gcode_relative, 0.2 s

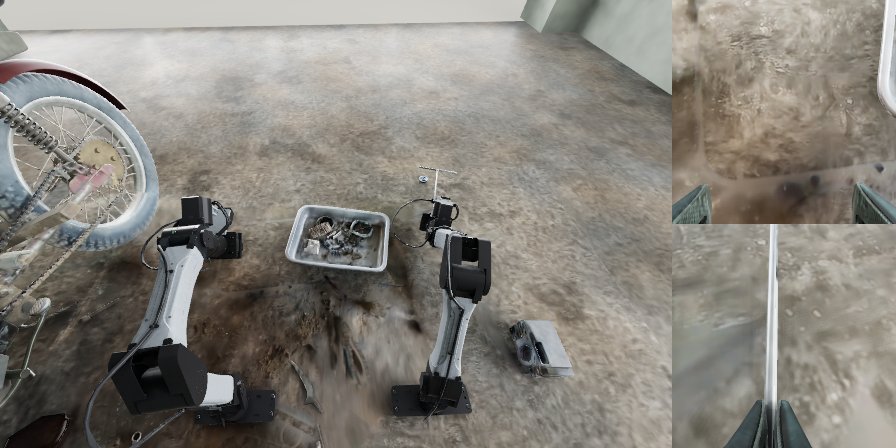R 589 -398 43, 78 -25 -58, -29 -96 1, 7. L 357 283 228, 52 -1 -85, -1 -100 1, 63. Camera -101 -7 892, 62 -2 -78, -3 -100 -1

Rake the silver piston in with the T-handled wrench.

T1 G91 G1 X29.1 Y-18.4 Z-3.1 A-0.4 B-0.4 C1.4 S0.0
